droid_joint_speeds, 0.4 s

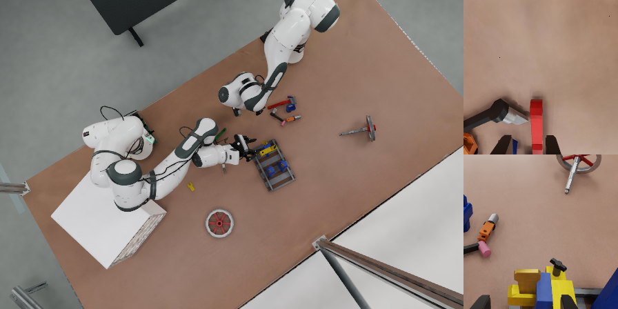R joints -20 54 71 -143 9 211 -75, 372 -3 168, 19 83 -53, 98 -16 9, 53. L joints -40 22 -35 -125 32 106 9, 193 163 95, 17 57 -80, -97 26 -2, 27. Camera 547 -258 1466, -16 9 -98, 56 83 -1

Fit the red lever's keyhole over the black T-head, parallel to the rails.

[0.00, 0.00, 0.00, 0.00, 0.00, 0.00, 0.00, 0.40, 0.01, 0.00, -0.01, 0.00, 0.00, 0.00, 0.00, 0.69]
